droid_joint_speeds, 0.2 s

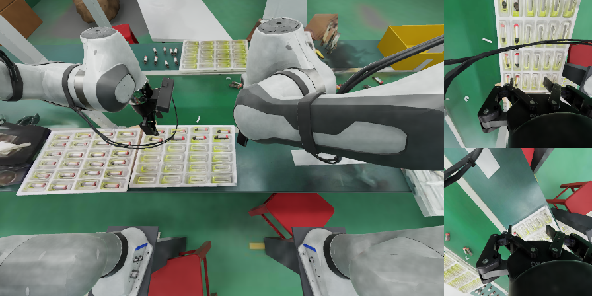R joints 16 -13 21 -142 6 129 -22, 360 -91 223, 0 0 -100, -83 57 0, 88. L joints 2 -10 -15 -146 -4 137 -99, 431 261 182, 0 0 -100, -100 0 0, 80. Camera 63 -2 708, 45 2 -89, 0 -100 -2

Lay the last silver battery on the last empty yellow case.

[0.00, 0.00, 0.00, 0.00, 0.00, 0.00, 0.00, 0.00, 0.00, -0.15, 0.02, -0.03, 0.00, -0.10, 0.02, 0.00]
